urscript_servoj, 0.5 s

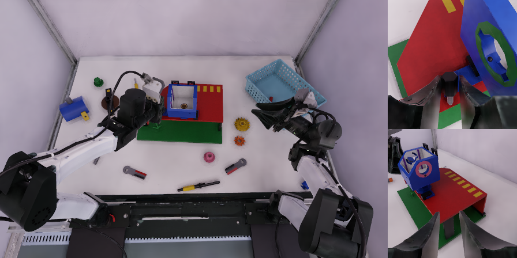R joints -18 64 22 62 -69 19, 291 -233 253, 61 78 13, 79 -61 -1, 25. L joints -31 83 47 9 -3 -1, 365 98 153, 79 -41 -45, -46 -89 0, 19. Camera -89 -10 837, 47 -2 -88, -2 -100 1
servoj([-0.3225, 1.1213, 0.3790, 1.0809, -1.2099, 0.3337]) # right
rq_move(180) # right
servoj([-0.5333, 1.4504, 0.8159, 0.1533, -0.0525, -0.0256]) # left
rq_move(197) # left

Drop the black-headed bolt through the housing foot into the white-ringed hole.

rq_move(181) # right
servoj([-0.5348, 1.4855, 0.7922, 0.1198, -0.0508, -0.0263]) # left
rq_move(255) # left
